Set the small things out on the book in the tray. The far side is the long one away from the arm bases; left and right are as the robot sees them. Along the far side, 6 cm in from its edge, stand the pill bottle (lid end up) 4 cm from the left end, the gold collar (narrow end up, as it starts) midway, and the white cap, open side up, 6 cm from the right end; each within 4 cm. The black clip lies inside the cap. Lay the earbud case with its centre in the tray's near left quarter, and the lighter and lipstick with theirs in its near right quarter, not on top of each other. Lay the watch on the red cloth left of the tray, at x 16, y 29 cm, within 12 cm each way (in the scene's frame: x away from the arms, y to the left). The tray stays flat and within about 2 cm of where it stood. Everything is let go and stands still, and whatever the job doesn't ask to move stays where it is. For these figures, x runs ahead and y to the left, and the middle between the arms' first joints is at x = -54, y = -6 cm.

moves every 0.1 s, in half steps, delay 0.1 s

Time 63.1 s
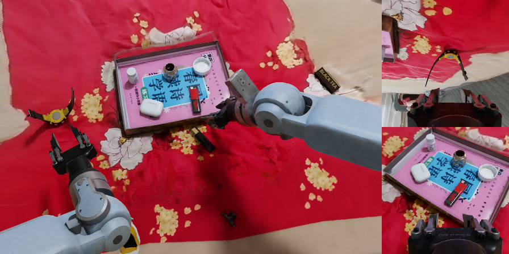C568 R514740352463586534572504569046e618645288 L427716336453543577415500448041e396639235

R499500464498502500500e496462498
R505498464498506500500e494452497
R503498460499504496500
R501502474
R499502478498500500495
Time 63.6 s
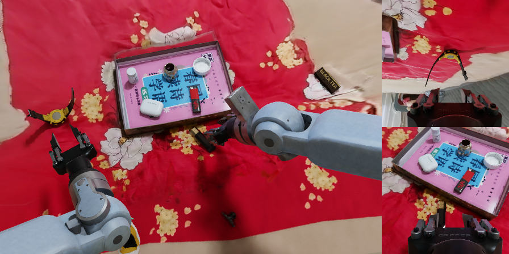C568 R513740343465587534574504567046e619639287 L427716336453543577415500448041e396639235

R503500480498502500495e492468499
R502500482e488460498
R502498486
R502502482498502500500
R502502482
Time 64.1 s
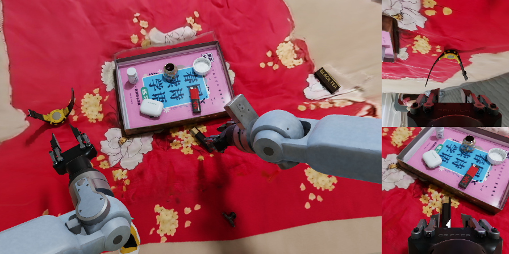C568 R514740339465588533575505566042e617634287 L427716336453543577415500448041e396639235

R502500486e492476499
R501500492498502500500e488472498
R501498496
hold
hold
